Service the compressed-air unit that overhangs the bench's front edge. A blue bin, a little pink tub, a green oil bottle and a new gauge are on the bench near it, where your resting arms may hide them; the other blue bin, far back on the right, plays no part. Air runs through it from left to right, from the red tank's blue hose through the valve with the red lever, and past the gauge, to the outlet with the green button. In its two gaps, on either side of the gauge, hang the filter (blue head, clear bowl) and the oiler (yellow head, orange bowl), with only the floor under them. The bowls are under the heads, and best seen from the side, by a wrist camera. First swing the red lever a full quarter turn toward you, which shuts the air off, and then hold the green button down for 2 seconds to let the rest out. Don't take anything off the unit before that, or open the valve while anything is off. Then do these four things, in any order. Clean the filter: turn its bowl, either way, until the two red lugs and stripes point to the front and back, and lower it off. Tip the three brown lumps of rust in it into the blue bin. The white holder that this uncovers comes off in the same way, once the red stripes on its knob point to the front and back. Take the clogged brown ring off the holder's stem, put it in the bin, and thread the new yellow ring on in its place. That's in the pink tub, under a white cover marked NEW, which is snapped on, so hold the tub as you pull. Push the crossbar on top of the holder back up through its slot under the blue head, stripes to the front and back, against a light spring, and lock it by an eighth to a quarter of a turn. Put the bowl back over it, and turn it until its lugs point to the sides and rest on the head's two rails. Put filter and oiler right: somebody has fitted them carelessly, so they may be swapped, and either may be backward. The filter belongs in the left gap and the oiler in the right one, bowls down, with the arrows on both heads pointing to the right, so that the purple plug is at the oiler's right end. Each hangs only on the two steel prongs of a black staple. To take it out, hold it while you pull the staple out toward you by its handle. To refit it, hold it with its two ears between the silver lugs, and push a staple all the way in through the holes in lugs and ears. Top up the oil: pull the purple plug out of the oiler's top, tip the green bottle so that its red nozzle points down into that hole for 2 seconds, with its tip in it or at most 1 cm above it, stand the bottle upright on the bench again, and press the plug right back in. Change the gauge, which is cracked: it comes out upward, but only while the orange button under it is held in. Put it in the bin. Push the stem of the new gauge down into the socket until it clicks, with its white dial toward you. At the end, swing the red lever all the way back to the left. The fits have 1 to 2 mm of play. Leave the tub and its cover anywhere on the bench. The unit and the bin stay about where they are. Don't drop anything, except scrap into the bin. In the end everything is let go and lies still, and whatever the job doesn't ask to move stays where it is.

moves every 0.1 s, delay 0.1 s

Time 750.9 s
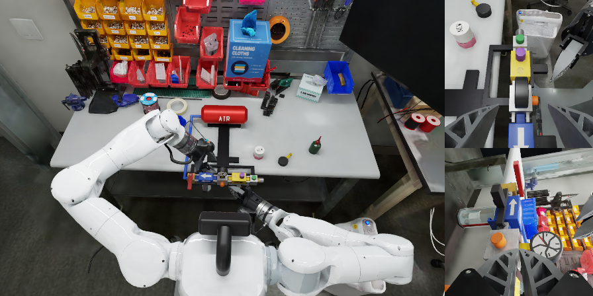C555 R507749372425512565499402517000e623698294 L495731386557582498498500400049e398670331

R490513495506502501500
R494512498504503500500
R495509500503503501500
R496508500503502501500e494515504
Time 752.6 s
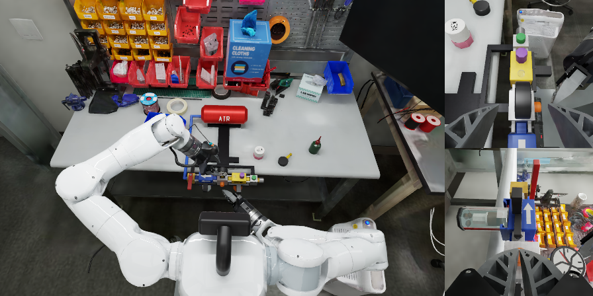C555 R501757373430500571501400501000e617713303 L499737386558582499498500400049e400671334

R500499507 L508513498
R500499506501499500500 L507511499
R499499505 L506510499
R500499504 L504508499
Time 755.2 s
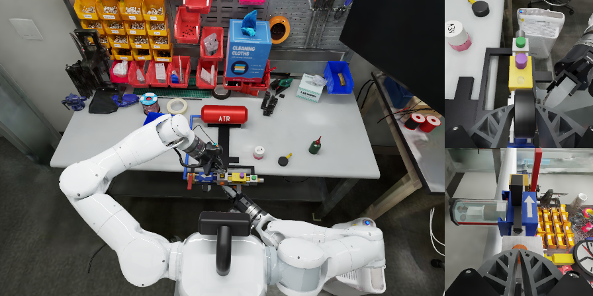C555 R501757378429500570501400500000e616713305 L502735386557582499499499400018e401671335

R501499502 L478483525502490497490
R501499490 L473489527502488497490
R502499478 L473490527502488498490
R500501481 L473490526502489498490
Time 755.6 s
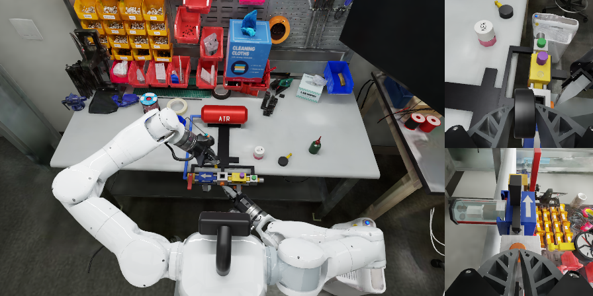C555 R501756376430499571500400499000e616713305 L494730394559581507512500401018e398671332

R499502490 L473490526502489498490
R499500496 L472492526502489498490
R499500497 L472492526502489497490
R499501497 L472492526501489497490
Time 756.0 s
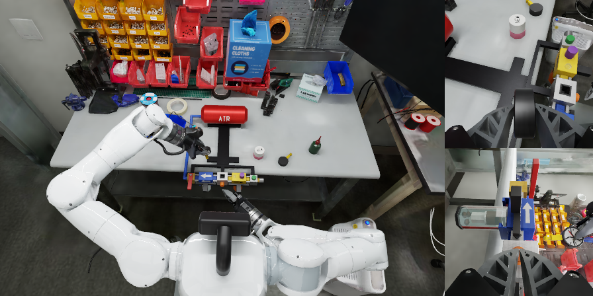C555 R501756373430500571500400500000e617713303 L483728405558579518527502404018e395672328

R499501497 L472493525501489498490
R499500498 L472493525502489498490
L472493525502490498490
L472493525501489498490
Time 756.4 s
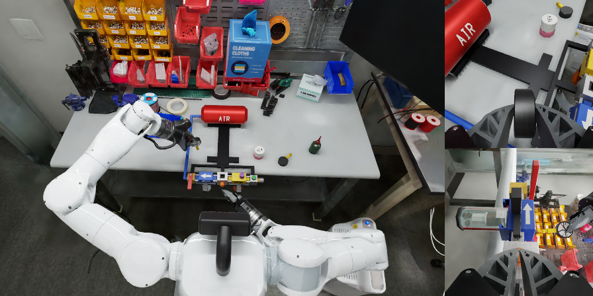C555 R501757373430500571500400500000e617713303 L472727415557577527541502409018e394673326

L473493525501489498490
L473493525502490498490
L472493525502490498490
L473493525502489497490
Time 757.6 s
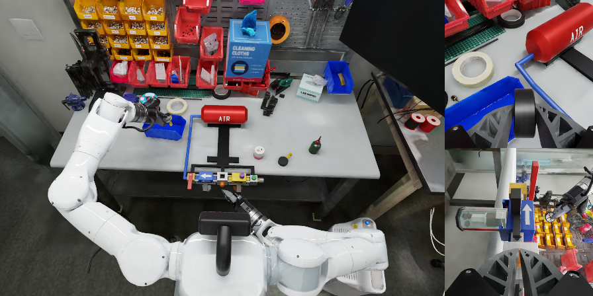C555 R501757373429500571501400500000e617713303 L439724446544572553577501436018e395675329

L475495526502490499490
L487495516502495499490
L494508509501498499490
L496514508501498499490
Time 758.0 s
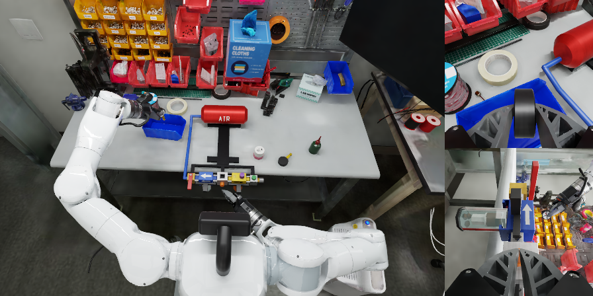C555 R501757373429500571501400500000e617713303 L431725454538571559583501445018e397674332

L494516507500497499490
L498512504
L500509502
L501507501
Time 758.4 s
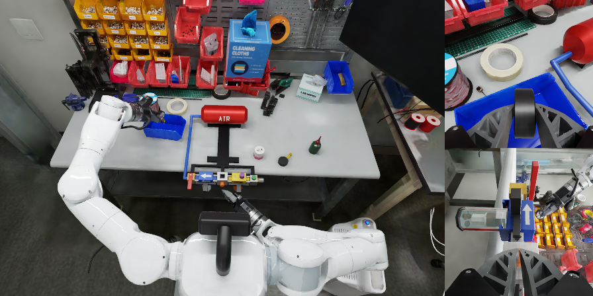C555 R501757373429500571501400500000e617713303 L429732456537571559585500447018e398677333

L501505501
L500504501
L501503501
L501503501
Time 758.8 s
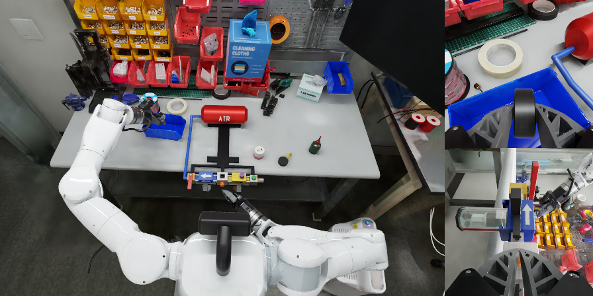C555 R501757373429500571501400500000e617713303 L429736456537571559585500447018e398678333

L501503501
hold
L500497501
L500496502
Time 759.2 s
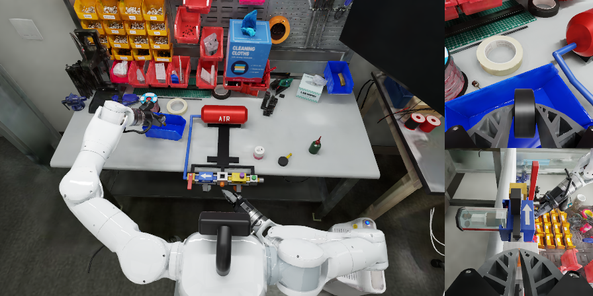C555 R501757373429500571501400500000e617713303 L429738456537571559585500447018e398679333

L500495502
L500495501
L501495501
L501496501
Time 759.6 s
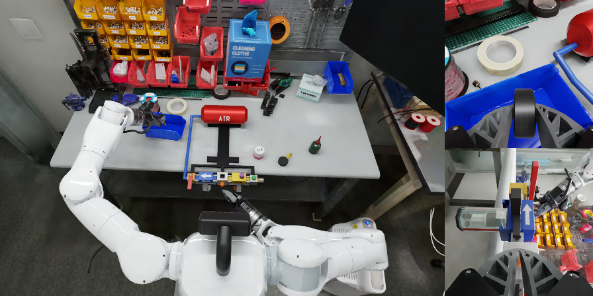C555 R501757373429500571501400500000e617713303 L429738456537571559585500447018e398679333

L501497501
L500498501
hold
hold
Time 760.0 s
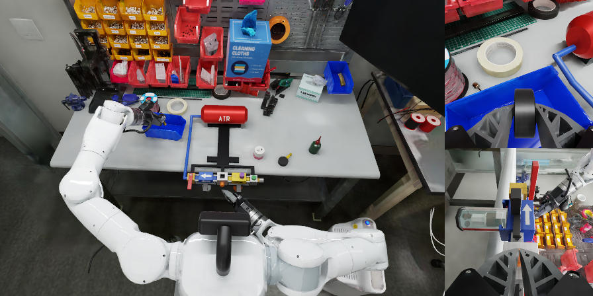C555 R501757373429500571501400500000e617712303 L429737456538571560585500447018e398679333

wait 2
R498497499492497499540 L500499500500500500528
R496493498485494499540 L500499500500500500528
R495484500485494499540 L500500500500500500522
R494483501485494498527
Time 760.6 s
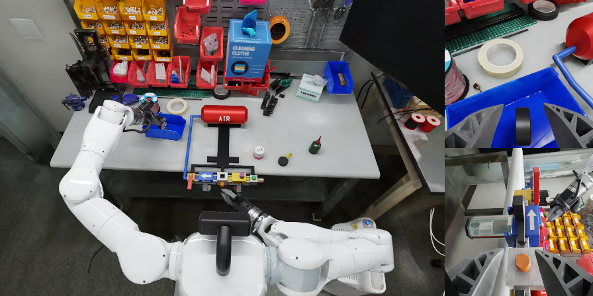C555 R500757371426512566499401516037e619708302 L429737456538571560585500447042e397679333

R493483503485495498513 L503494490504501502500
R492482506485496497505 L505486480508503504500
R490483507485497496500 L505491471511505505500
R490482509485498496500 L503501469513505506500
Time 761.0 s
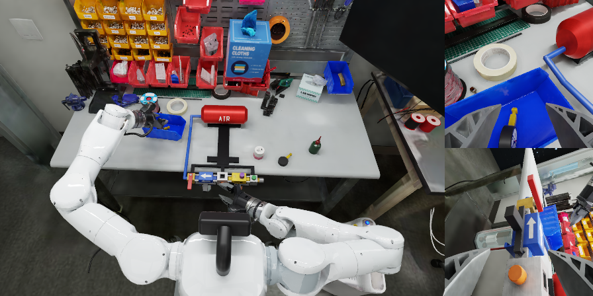C555 R497753372422531555493409542056e621701301 L432734452537567564582508444045e393679326

R488482510485499495500 L505509465513505506486
R488481513486500494500 L506511464512505506486
R487481513487501494500 L507512464511506506492
R488483515487502493500 L509511466512506506500
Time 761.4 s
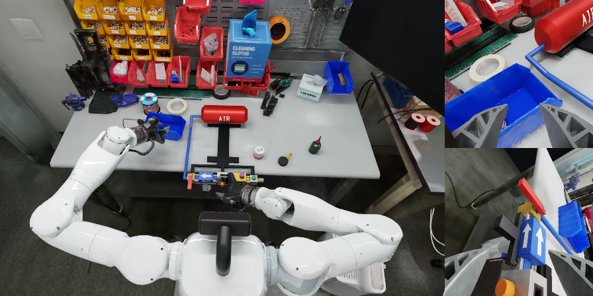C555 R493749374425550544487424564056e619699310 L436735439539556573575527440032e385683309

R488484514486503492500 L509512466512506506500
R488483514487504492500 L510513465511506506500
R488483513488504491500e474496538 L510512466511506506500
R489485512488505490500e470492538 L510511466511506507500
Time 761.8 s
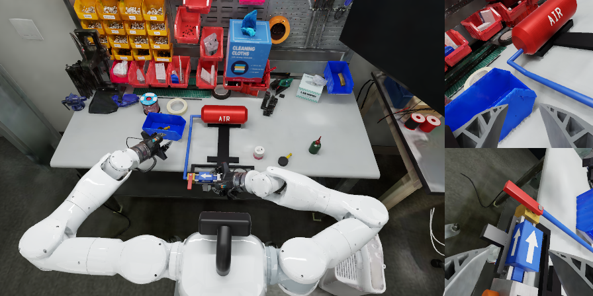C555 R489745378434568533482443580056e611697325 L442738426542545579565545439031e382687294

R489486511488506490500 L509511466511505507500
R491488510488506489500 L510510466511506506500
R492490509489506488500 L510510465511506506500
R493492508490507488500 L508510466510505506500
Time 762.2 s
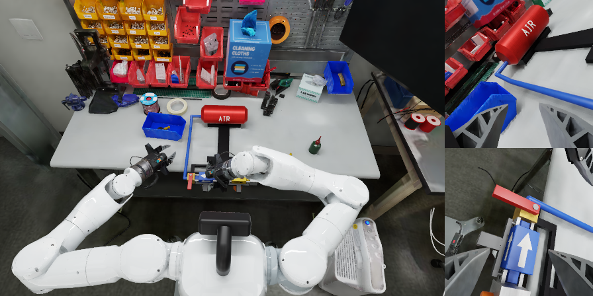C555 R485741380449583523481463591056e598691340 L447740413547534582554562443031e382689282

R495495507490507487500 L508511466510505506500
R497497508491507486500e462462517 L508510466510505506500
R498499508492508485500e460444510 L509510465509505506500
R500500510493509485500 L509509466510504506500e505490483
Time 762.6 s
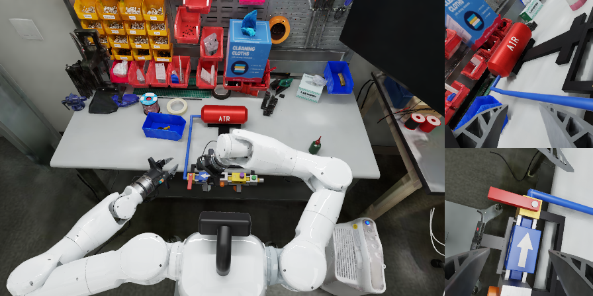C555 R483740381467593512484482597056e582678348 L451743399552524582543576451031e383689272

R503501515495509484500 L508510466510504507500e504489486
R503502515495510484500 L510513464509505507500
R503503512494510484500e444464493 L511511466510505507500
R504503513495510484500 L512510467510506507500
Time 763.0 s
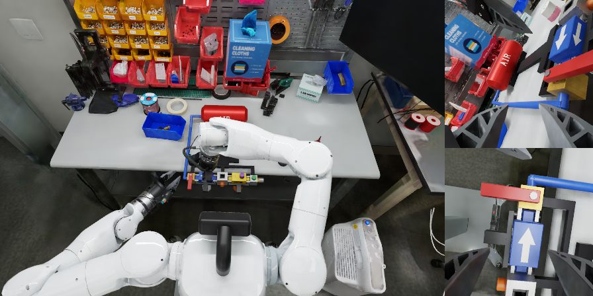C555 R482742383488599503494496600056e564659349 L455745386556515582531587463031e385686266

R503501511498506490500 L514511468510506507500
R501500507500502497500 L513512469511505508500
R501500503e493488493 L518513472512506508500
Re492486491 L523514475512507508500
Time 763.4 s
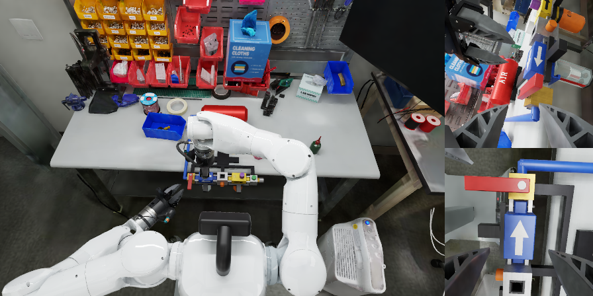C555 R483742385499600499500501600056e551653348 L460749373561508579518596477031e385685265

R503499505 L516508486506505505500
R501499503 L517507494505505504500
L520508497508505505500
Re491486490 L523509496507506504500
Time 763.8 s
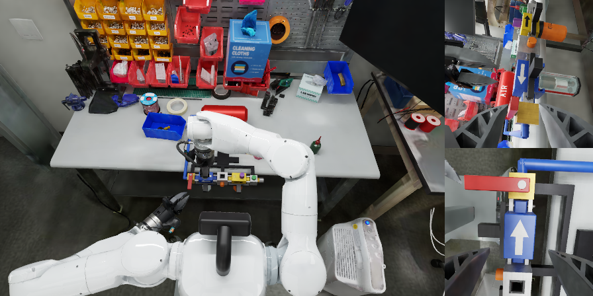C555 R483742386500600499500501600056e549650346 L466753368565504576508599488031e383687272

Re489483488 L516504498504505502500
R505499506503501498500 L513504499503504501500
L511504501503503502500
R498500498 L513505501502503502500
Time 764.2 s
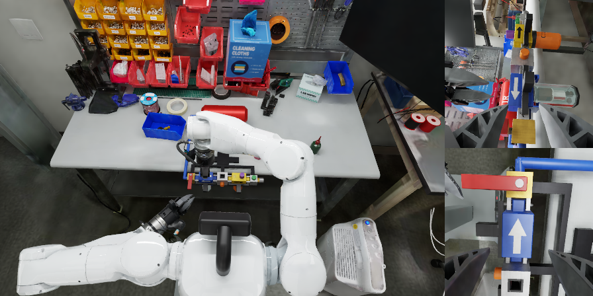C555 R484742386501600500501500600056e547647344 L472756367569501572504600494031e382689283

R498500498e488486489 L510503501502502501500
Re486485487 L510503499502503501500
R505499505 L509503500502502501500
L508504500502502501500
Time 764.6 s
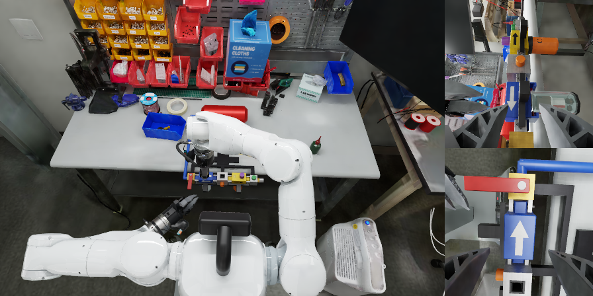C555 R483742386500600500500500600056e544644342 L475757368571501571501600498031e381690291

L509504499
Re491491491 L505503499
Re491492492 L503502498
R502500503 L501501498
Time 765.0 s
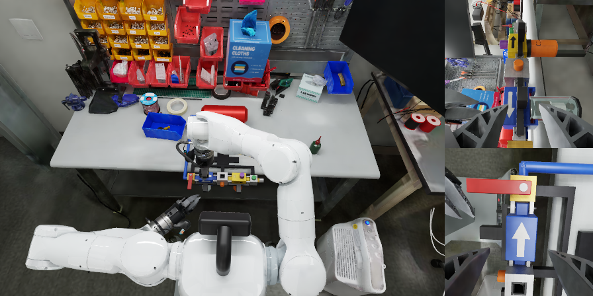C555 R483742386500600500501500600056e543643341 L478758369572500569500600500031e382691297

L500501498
hold
hold
hold
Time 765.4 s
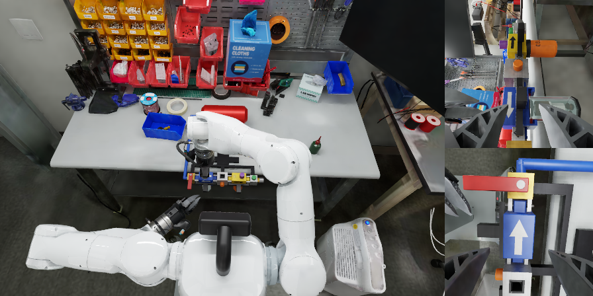C555 R483742386500600500501500600056e542642340 L478758368572500569500600499031e382691297

hold
hold
hold
R500510500 L506500506501500501500
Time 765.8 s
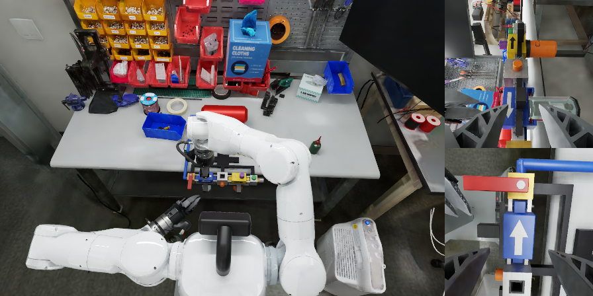C555 R483742386500600500501500600056e542642340 L478758368572500569500600499031e382691298

R500519500 L511499512
R501522496 L514498512
R501513496 L509499506
R501510497e493499498 L507500505
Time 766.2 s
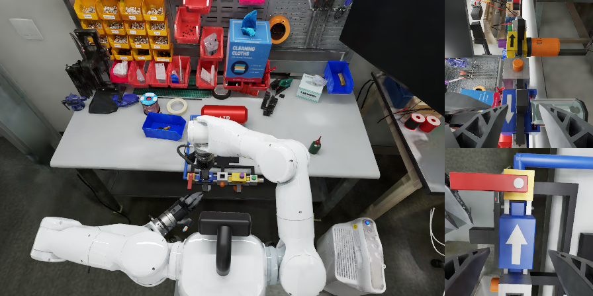C555 R483748386500600501501499600056e542645342 L481758372572500570500600500031e383692303

R500511499e492499497 L506500507
R503511501 L506499507
R502509500 L505500506
R501509498499501500500 L505500506
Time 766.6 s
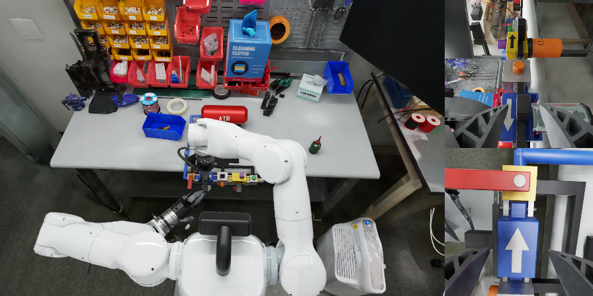C555 R483752387500600501501499600056e540645341 L483758374572500569500600500031e384692306

R500509498 L505501505
R501509498e495501499 L504501505
R501507498e494499498 L503500504
R502503500500500500460 L502500503500501500469
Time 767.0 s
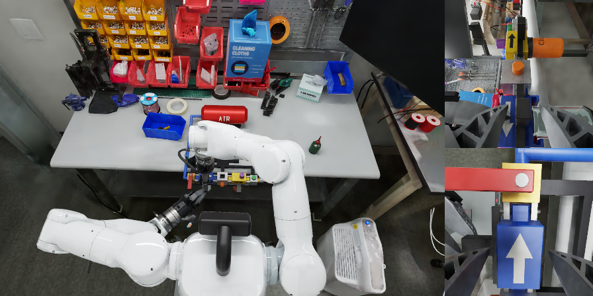C555 R483755386499600500502500600056e539646342 L485758375572500569500600500031e384693309

R501501500500500500460 L501500502500501501469
R501501499500500500460 L500499503501500501484
R501501499500500500461 L500500502500500500487
R501501499500500500461 L500500501500500500487
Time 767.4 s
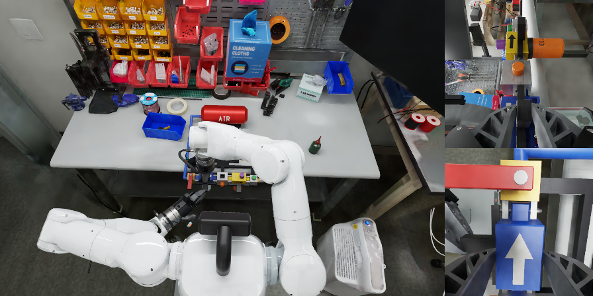C555 R483755386499600500502500600040e539646342 L485758376573500569500600500014e384693309

R501501499499500500461 L500500502500500500487
L500500490
L500500478
L500500469
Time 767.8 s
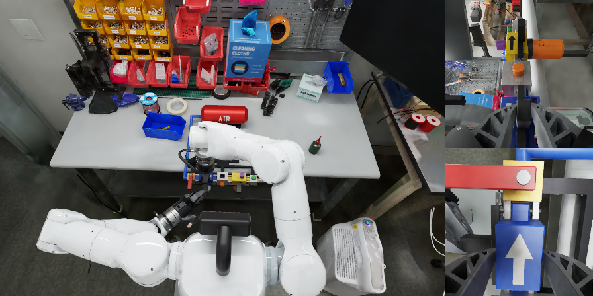C555 R483755386499600499502501600040e539646342 L485758374573500569499600501014e384693308

L500500469
L499501481
L499500494
R499488501
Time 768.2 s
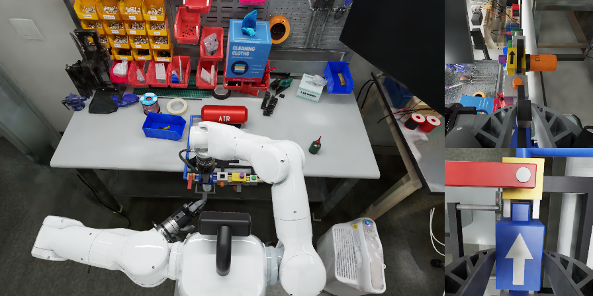C555 R483756386499600499502501600040e539646342 L485758364573500569499600500014e383693303

R499478501
R499470502
R498467502
R498463502
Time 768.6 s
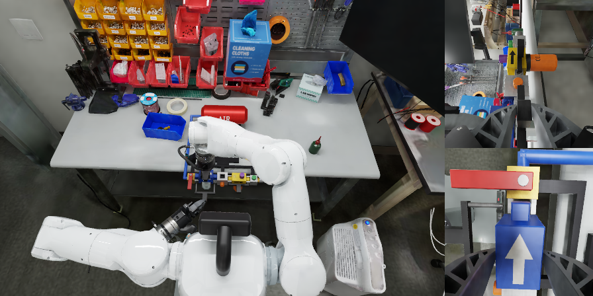C555 R484748386500600498502502600040e539642339 L485758364573500569500600500014e383693303

R498461502
R497463502
R500469499506500504490
R502474495510500507490
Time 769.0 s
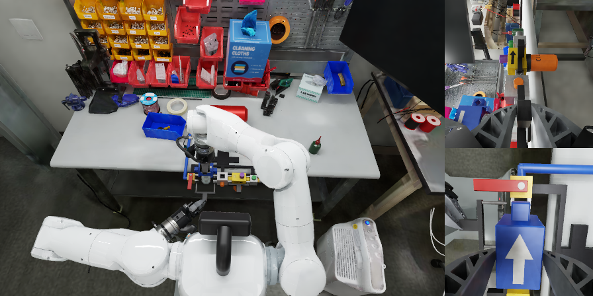C555 R484734386499600500502500600040e540637334 L485758364573500569500600500014e383693303

R505483487512499509490
R506492484513499510490e538476473
R508496482513499509490e537480471
R510495485514499509490
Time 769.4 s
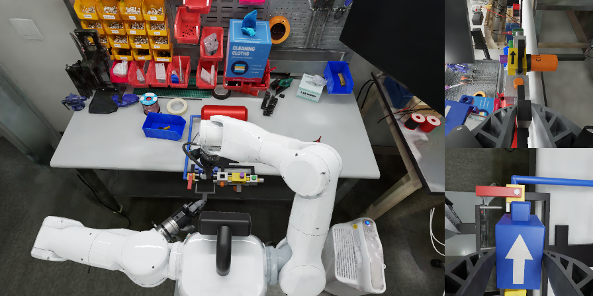C555 R486729383486597519504481598040e554628326 L485758364573500569500600500014e383693303

R505496489511481501490
R500499492509465492490
R497499496508461489490
R499499498508461489490
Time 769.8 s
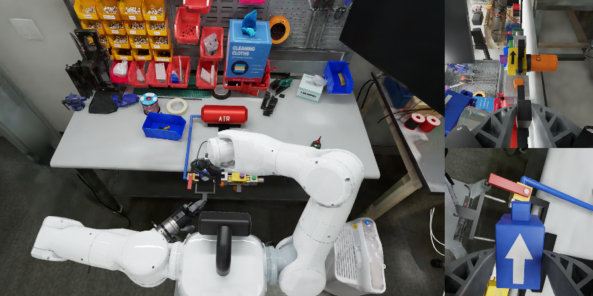C555 R488728380480594529471466590040e562625320 L485758364573500569500600500014e383693303

R500499499508462489490e501502502
R500498500508462489490e503503504
R496498498507462489490
R497498499508462489490
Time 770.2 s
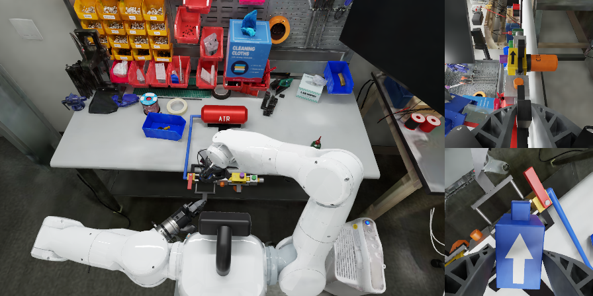C555 R488728380481594528421468553040e562625320 L485758364573500569500600500014e383693303

R498498499508461489490
R497498499508461489490e505505507
R497498499508462489490e508507510
R495499497507461490490
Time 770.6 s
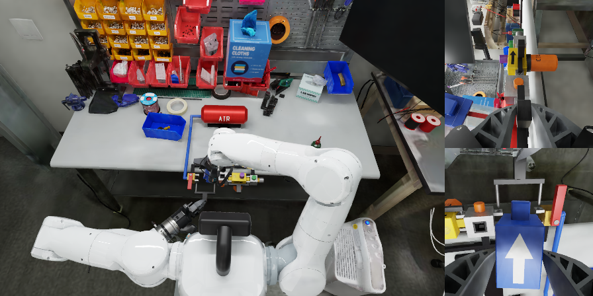C555 R489728381482594529402480503040e562626321 L485758364573500569500600500014e383693303

R495499497507461490490
R496498498508462490490
R496498498508461490490
R497500496507461489490
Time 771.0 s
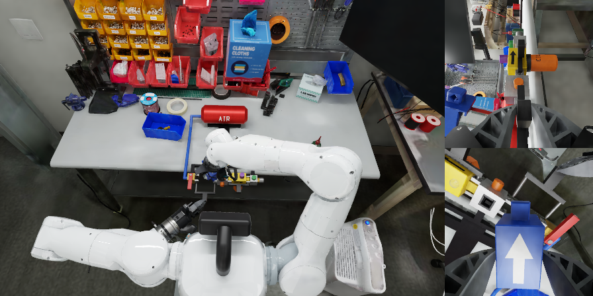C555 R489728381481594530420503440040e566630326 L485758364573500569500600500014e383693303

R496500495506462489490
R495500494506462490490
R495499495506461490490
R495500494506460490490
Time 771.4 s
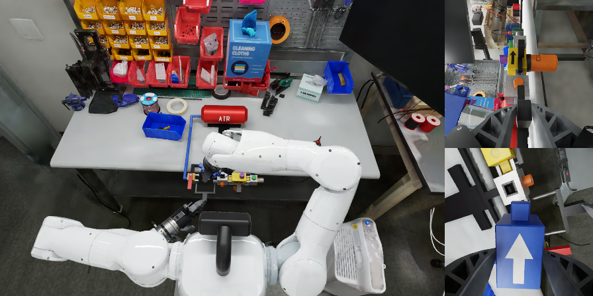C555 R488728381481594530466522409040e571638334 L485758364573500569500600500014e383693303

R497500500498473488490
R496500505490486487490e457484496
R494498512486496488490e439481493
R495494521488500488490
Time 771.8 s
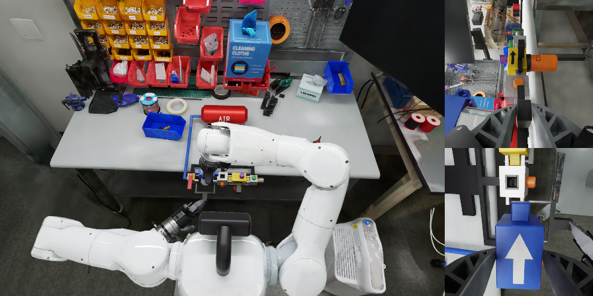C555 R486729379487598515498515401040e563638335 L485758364573500569500600500014e383693303

R495500522490502490490
R493509516490502492490
R495518510495501496490e467510503
R498521506e485504500
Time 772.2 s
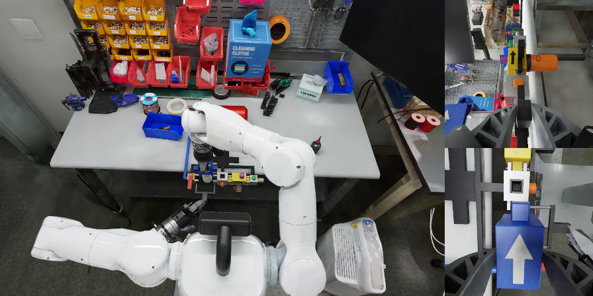C555 R483731385499600499499499400040e543638337 L485758364573500569500600500014e383693303

R503518504
R501510501
R499509499
R499509500
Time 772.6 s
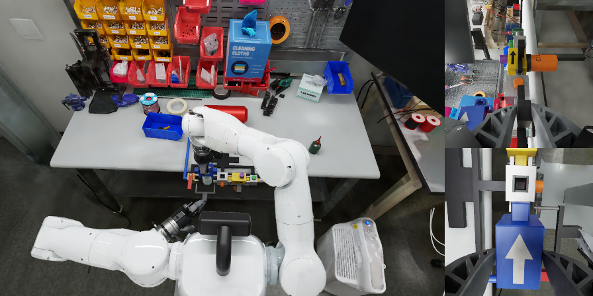C555 R484737386500600500499500400040e539640337 L485758364573500569500600500014e383693303

R499510499e493500498
R499508499e492499496
R502507502
R501506502
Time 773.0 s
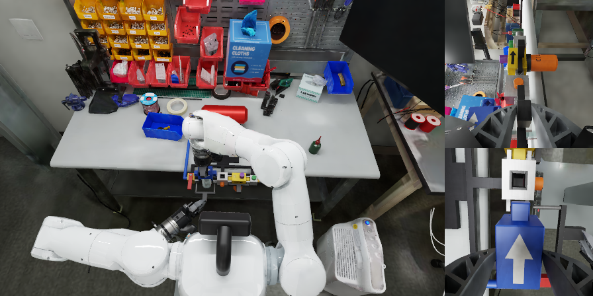C555 R484741386500600499499499400040e538640337 L485758364573500569500600500014e383693303

R499507500
R499505499
R499503500
hold
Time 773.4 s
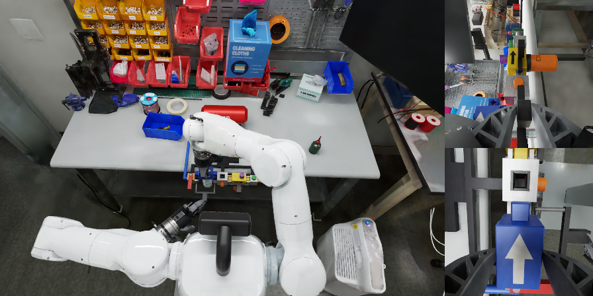C555 R484743386500600500499500400040e538641338 L485758364573500569500600500014e383693303

hold
hold
hold
hold
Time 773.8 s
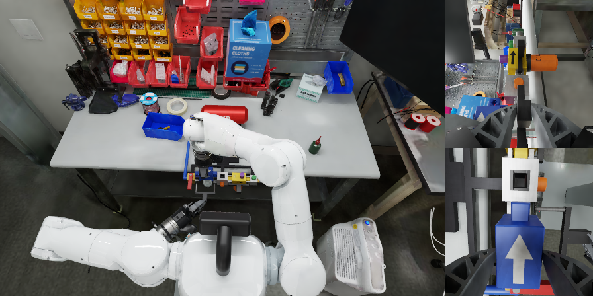C555 R484744386500600500499500400040e538641338 L485758364573500569500600500014e383693303

hold
hold
hold
hold
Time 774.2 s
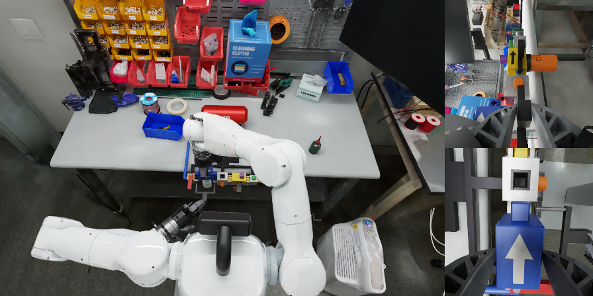C555 R484744386500600500499500400040e538641338 L485758364573500569500600500014e383693303

hold
hold
hold
hold
